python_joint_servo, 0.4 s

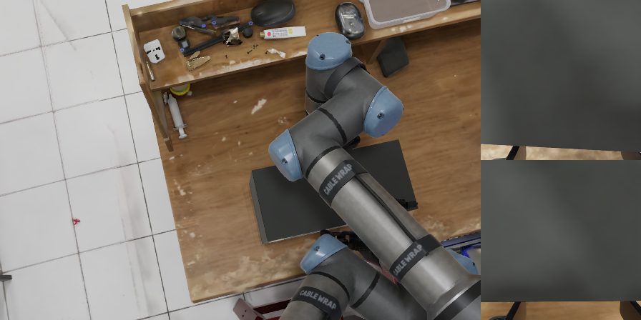R joints -68 -110 -91 -91 99 -158, 501 -162 151, -40 1 -92, 2 100 0, 88. L joints -142 -106 -105 -60 122 -47, 341 -156 149, 41 33 -85, -2 -93 -38, 88. Camera 304 69 1207, 22 -5 -98, -24 -97 0
right.servo_j([-1.180, -1.913, -1.583, -1.595, 1.729, -2.763])
right.gripper.move(0.088)
left.servo_j([-2.481, -1.843, -1.840, -1.053, 2.125, -0.817])
left.gripper.move(0.088)

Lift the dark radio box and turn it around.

right.servo_j([-1.183, -1.933, -1.566, -1.599, 1.729, -2.779])
right.gripper.move(0.087)
left.servo_j([-2.492, -1.841, -1.838, -1.065, 2.128, -0.844])
